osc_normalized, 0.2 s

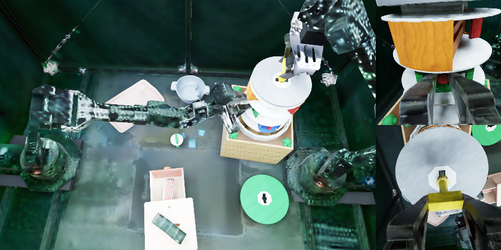R 157 -249 422, -1 -1 -100, -100 6 1, 42. L 143 -200 276, 30 -95 0, -95 -30 -2, 16. Camera -232 -27 927, 41 2 -91, 5 -100 1

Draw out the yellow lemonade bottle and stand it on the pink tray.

[0.000, 0.000, 0.000, 0.000, 0.000, 0.000, 1.00, -0.009, 0.019, 0.005, 0.000, 0.000, 0.000, 1.00]
